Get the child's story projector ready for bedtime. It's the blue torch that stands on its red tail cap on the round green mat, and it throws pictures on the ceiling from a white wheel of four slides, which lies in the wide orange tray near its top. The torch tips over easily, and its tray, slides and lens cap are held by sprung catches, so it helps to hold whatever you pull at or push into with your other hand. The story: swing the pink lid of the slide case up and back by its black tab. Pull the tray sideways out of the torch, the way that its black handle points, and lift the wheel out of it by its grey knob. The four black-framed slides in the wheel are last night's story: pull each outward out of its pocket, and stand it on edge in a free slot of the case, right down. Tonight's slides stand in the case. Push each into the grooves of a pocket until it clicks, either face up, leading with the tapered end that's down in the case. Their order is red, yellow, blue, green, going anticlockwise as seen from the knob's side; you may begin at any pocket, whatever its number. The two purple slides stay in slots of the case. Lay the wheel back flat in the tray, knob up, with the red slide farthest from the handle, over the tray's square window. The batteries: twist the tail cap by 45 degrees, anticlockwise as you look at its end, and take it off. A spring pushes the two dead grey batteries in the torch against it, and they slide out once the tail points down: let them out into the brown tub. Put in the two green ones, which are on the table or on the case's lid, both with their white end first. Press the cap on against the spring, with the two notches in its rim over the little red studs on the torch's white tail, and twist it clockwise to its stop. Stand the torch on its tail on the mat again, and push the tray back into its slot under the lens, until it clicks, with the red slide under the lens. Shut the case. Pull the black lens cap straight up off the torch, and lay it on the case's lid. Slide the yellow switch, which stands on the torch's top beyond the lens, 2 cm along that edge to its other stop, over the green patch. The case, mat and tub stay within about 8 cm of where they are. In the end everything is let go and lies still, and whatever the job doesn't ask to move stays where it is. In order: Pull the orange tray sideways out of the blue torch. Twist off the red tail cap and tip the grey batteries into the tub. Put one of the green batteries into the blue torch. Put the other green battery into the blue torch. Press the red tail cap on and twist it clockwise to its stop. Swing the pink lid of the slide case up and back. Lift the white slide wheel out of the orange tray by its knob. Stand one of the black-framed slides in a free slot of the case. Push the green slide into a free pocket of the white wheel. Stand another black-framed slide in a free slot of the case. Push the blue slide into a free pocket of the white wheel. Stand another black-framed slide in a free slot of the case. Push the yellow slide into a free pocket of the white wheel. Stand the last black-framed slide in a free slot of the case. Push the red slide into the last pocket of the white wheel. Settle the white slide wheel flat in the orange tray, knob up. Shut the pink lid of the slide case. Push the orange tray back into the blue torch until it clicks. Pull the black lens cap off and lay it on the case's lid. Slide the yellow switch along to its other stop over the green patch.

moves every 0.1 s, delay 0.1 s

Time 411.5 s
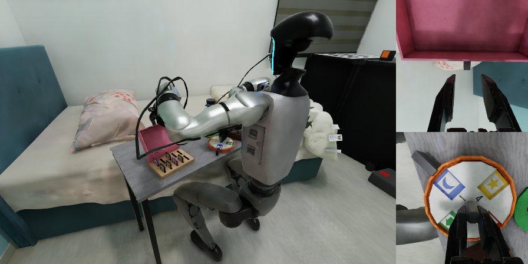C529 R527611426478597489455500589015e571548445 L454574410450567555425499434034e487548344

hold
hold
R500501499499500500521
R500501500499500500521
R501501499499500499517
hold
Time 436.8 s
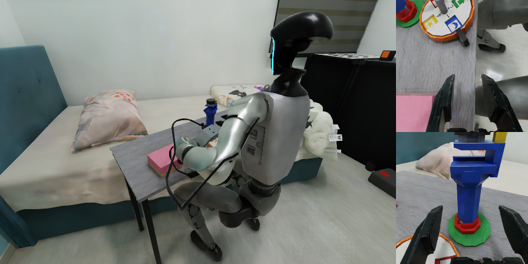C529 R524593449412506547547500588075e605573437 L510605392543562565566527430036e507561323

L509503508501488490500
L509503507501490491500
L509503507500491492500
L509503507500490491500
L507502505500492493500
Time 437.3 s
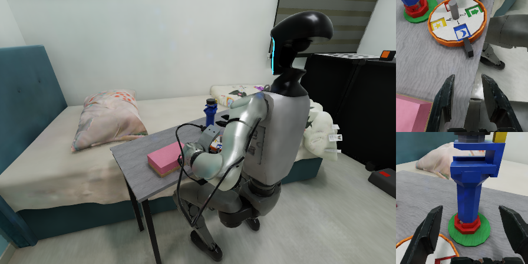C529 R524593449412506547547500588075e605573437 L513606396539556573580518443036e511565322

L507502504500493494500
L507502504500493495500
L508502504500493494500
L507502504500494495500
L506502504500495495500
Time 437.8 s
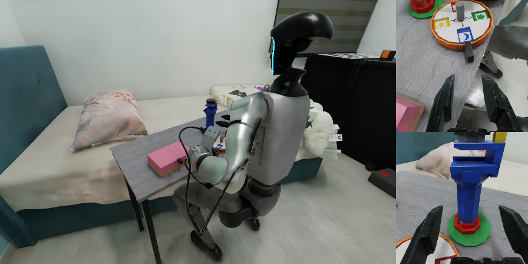C529 R524593449412506547547500588075e605573437 L515608397535553577587511453036e514567322

L506501504500495496500
L506500502500497497500
L506500502500497497500
L505500502500497497500
L506501502500497497500
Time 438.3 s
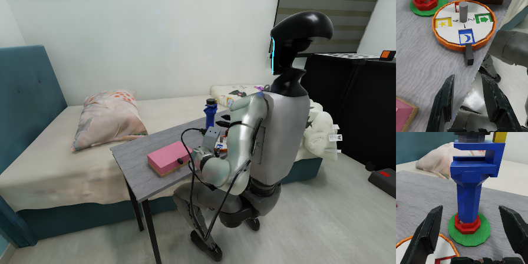C529 R524593449412506547547500588075e605573437 L516609398532552579591507458036e516568322

L506500502500498497500
L506500502500498497500
L505500502500498498500
L505500502500497498500
L505500502500498498500
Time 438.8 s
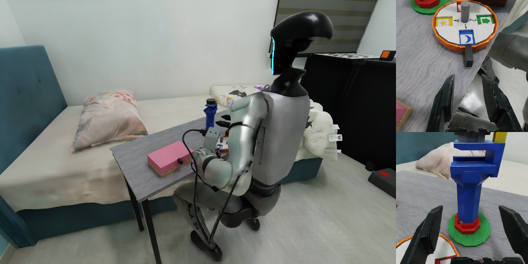C529 R524593449412506547547500588075e605573437 L517610399530552580592505462036e517569322

L506500502500498497500
L506500502500498497500
L505500502500498498500
L505500502500498498500
L506500502500498498500
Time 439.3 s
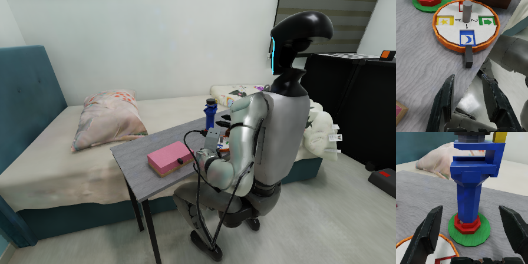C529 R524593449412506547547500588075e605573437 L518610400529551581594502466036e519570322

L506500501500498497500
L505499501
L504498501
L504498501
L504498501
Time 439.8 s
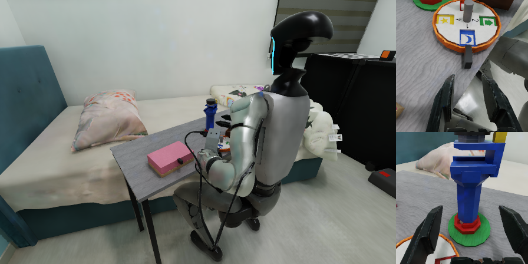C529 R524593449412506547547500588075e605573437 L519611400528551581595500467036e519570322

L504498501
L504498501
L504498501
L504498501
L503498500
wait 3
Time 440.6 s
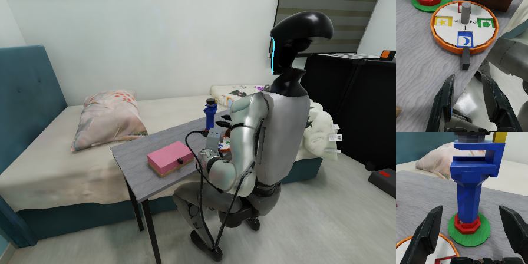C529 R524593449412506547547500588075e605573437 L520610400528551581594500467036e520572323

hold
L501505510500499500500e499508507
L506514529501498501500e498521521
L509518535e498526527
L508517520498499501500e499516518
L504511504497499501500
L501505499
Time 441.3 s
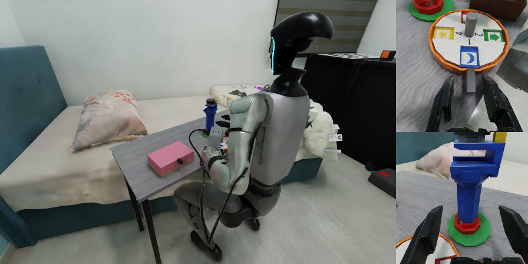C529 R524593449412506547547500588075e605573437 L522614410526549583595500470036e519577329

L500503500
hold
L500501500500501501464
L500501500499501501464
L500501500499501501479
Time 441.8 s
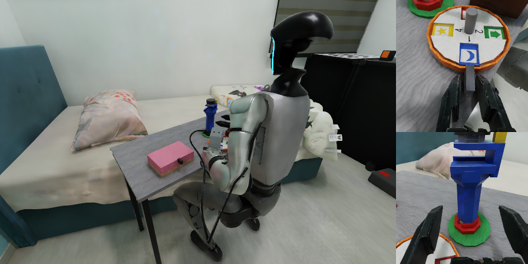C529 R524593449412506547547500588075e605573437 L522615410526550583595500470010e519577329

L499501500499500501491
L499501500500500501491
L499501500500500501491
hold
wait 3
L499495500
